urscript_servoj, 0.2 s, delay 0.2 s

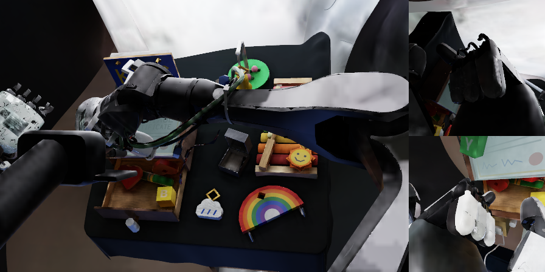R joints -5 -97 66 2 -33 -96, 363 131 118, 6 -17 -98, -9 -98 17, 43, tips 12 101 76, 12 33 81, 17 73 10, 36 72 1, 51 71 -11. L joints 89 -31 44 158 83 -79, 412 369 142, 38 -2 -92, 80 -48 35, 16, tips 39 -92 71, 37 -48 74, 22 -73 14, 35 -72 0, 48 -70 -14. Camera -5 -194 724, 53 26 -80, 14 -97 -22
servoj([-0.0854, -1.6929, 1.1449, 0.0344, -0.5728, -1.6830]) # right
rq_move(146) # right
set_thumb([0.012, 0.101, 0.076]) # right
set_index([0.012, 0.033, 0.081]) # right
set_middle([0.017, 0.073, 0.010]) # right
set_ring([0.036, 0.072, 0.001]) # right
set_little([0.051, 0.071, -0.011]) # right
servoj([1.5526, -0.5490, 0.7708, 2.7509, 1.4419, -1.3742]) # left
rq_move(211) # left
set_thumb([0.039, -0.092, 0.071]) # left
set_index([0.037, -0.048, 0.074]) # left
set_middle([0.022, -0.073, 0.014]) # left
set_ring([0.035, -0.072, 0.000]) # left
set_little([0.048, -0.070, -0.014]) # left

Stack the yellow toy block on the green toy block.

servoj([-0.2165, -1.5494, 1.0393, 0.3612, -0.5633, -2.1070]) # right
rq_move(150) # right
set_thumb([0.012, 0.100, 0.076]) # right
set_index([0.012, 0.034, 0.081]) # right
rq_move(196) # left
set_thumb([0.039, -0.091, 0.071]) # left
set_index([0.037, -0.049, 0.074]) # left
